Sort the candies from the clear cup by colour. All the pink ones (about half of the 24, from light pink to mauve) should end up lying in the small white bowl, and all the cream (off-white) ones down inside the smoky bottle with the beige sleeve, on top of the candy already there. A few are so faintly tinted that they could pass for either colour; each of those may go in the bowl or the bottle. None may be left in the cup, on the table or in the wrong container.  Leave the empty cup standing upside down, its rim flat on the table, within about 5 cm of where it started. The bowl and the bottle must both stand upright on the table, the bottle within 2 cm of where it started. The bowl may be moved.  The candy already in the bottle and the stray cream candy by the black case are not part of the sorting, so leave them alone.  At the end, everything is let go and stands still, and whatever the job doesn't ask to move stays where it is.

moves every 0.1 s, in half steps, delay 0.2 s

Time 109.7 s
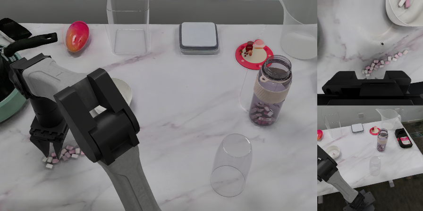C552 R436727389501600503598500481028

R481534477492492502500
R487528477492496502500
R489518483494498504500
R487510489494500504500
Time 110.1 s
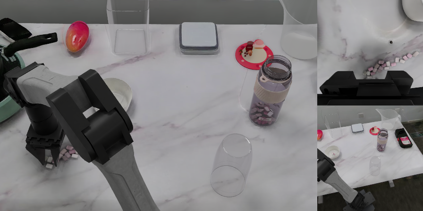C552 R433733387502600501599498487030

R487504491496500504500
R487500491496500504500
R487500491496500504500
R487500491496500504500
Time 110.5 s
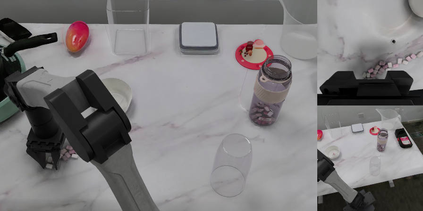C552 R433735387502600500599498487030

R487500491496500504500
R487500491496500504500
R487500491496500504500
R487500491496500504500
R487500491496500504500
R487500491496500504500
R487500491496500504500
R487500491496500504500
R487500491496500504500
R483502487494498506500
R479502483492498508500
R479502483492498508500
R479502483492498508500
R485502487494498506500
R489500491496500504500
R489500491496500504470
R487500491496500504470
R491500489496500502485
R493498490496500502489
R493498490496500502489
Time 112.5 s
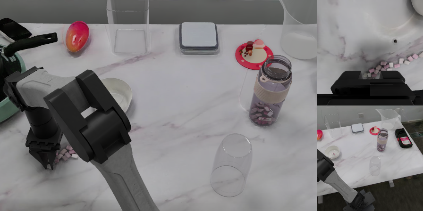C552 R433735386501600500599499487012

R493500490496498502489
R493498490
R493500490
R493500490
R493500490
R493500490
R493498490
R493500490
R494500492
R494500492
R493500490
R493500490
R494500492
R494500492
R488470497502500508490
R482442503511500515490
R481394517511500517490
R480346529513500517490
R490310563521504523490
R503298590528506528490
R546312603530508528490
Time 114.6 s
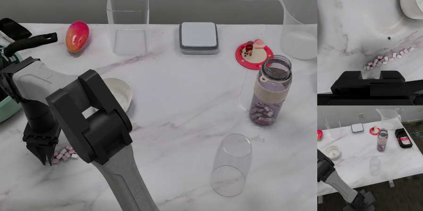C552 R432725386502600499599498488012

R575332612534510526490
R603356608533508520490
R616368603535508516490
R632382598537506512490
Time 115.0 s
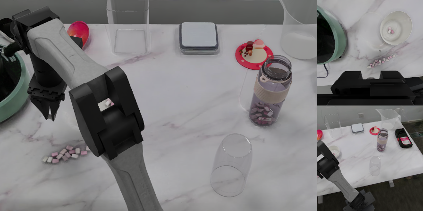C552 R439701402493599510598509480012

R644390592539506508490
R653400579538506504490
R660402569540506500490
R666406556540506496490
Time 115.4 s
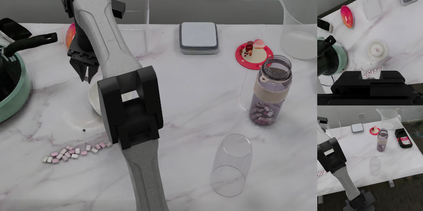C552 R461689420492597524595515473012

R669406550542506491490
R674408536539506488490
R678410525539508484490
R679414511537508480490
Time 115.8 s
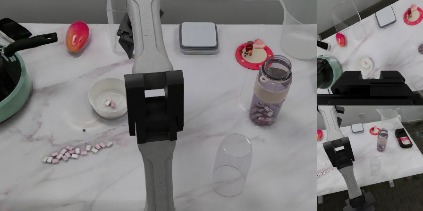C552 R488682431497593536593516466012

R680414499535508478490
R681418481532508474490
R683420473530510472490
R678428453524510470490
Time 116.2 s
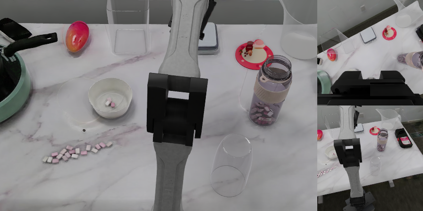C552 R518678435508588547590513459012

R673442442518512469490
R666462434512512469490
R664474428508512469490
R615502451503508482490
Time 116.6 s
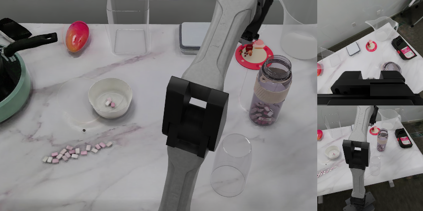C552 R549672431525580554587507451012

R571524478499504490490
R524524497500500498490
R502522506498498500490
R500514504
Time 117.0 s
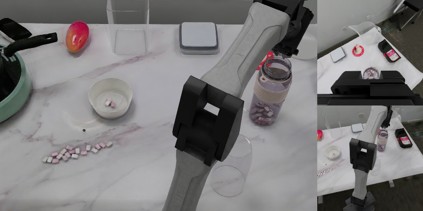C552 R569677426535577553583501444012

R498508504
R498500502500498500514
R498496500502498500514
R498494500502498500513
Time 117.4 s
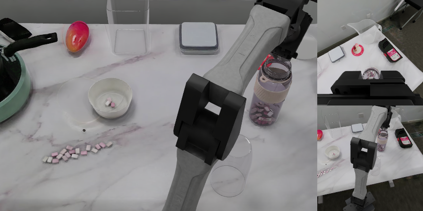C552 R569680427534579552583501444012

R498492500
R498492500
R498492498
R500492498
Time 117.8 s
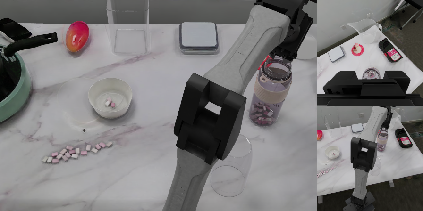C552 R569680427534579551583501444024

R498492498
R498492498
R498492498
R498492498
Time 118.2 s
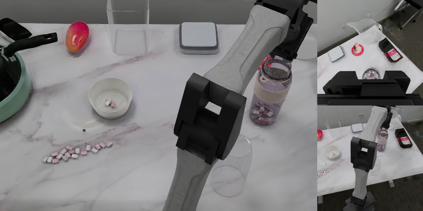C552 R569680427534579551583501444024

R498492498
R498492498
R500490500
R500490500
R493452490512500493500
R487416483519500489500
R446410497512488493500
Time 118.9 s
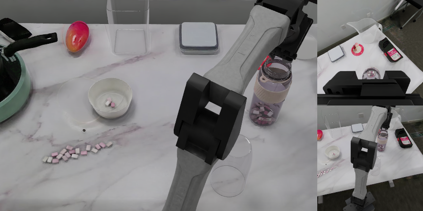C552 R569681427534579551583501444024

R405410518506478498500
R366440540498466502500
R351468551494460504500
R346506541484460507500
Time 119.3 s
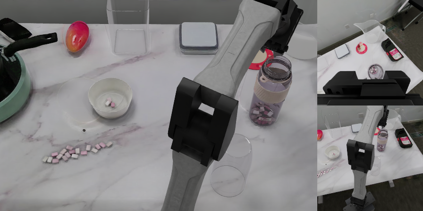C552 R559672427530579554587501451024

R348524533480462507500
R349528521480462507500
R348524511484462505500
R352526497484462503500
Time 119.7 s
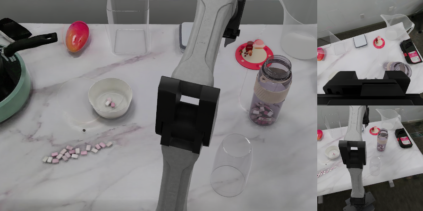C552 R530674432513586550596501474024

R349536483480462503500
R352552463474462502500
R357558454474462502500
R366564442476464499500
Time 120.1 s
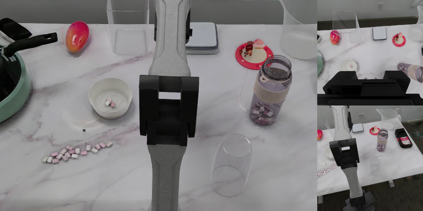C552 R503680432500591542600501498024

R374564433478464497500
R383562423480466497500
R391556416484468497500
R407564415484474497500
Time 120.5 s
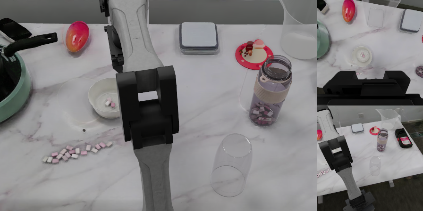C552 R479696422494597523598501522024

R415574417484480497500
R438574440484492497500
R455568459486502497500
R473556482490510497500
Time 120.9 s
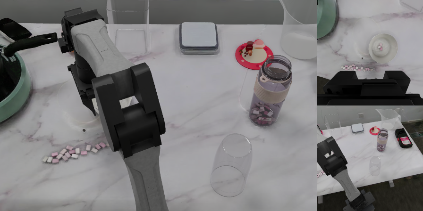C552 R462711408495599510592501540024

R483554487488510497500
R487544489490510497500
R488534493494508498500
R488524493496506498500
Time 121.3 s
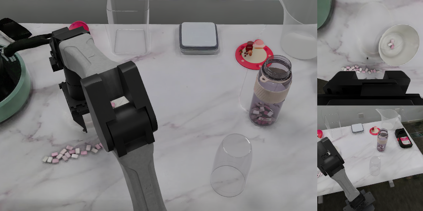C552 R458720404497600504592501539024

R490520493496506498500
R492514494
R496510496
R498506498
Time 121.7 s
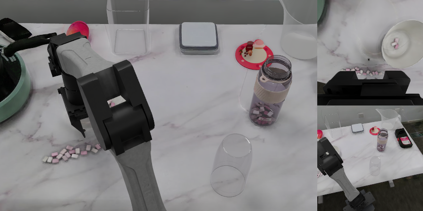C552 R456724403498600503593501537024

R498506498
R498506498
R498506498
R498506498
R498504500
R498504500
R498504500
R498504500
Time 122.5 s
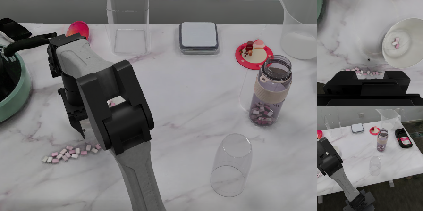C552 R456724403498600502593501536024

R498504500
hold
hold
hold
hold
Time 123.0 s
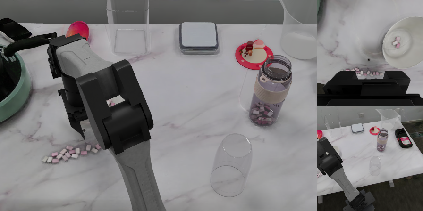C552 R456725402498600502594501535024

hold
R498508496500504500494
R495516490498508500494
R495532484496508498500
R495544480492508496500
R495544482492506496500
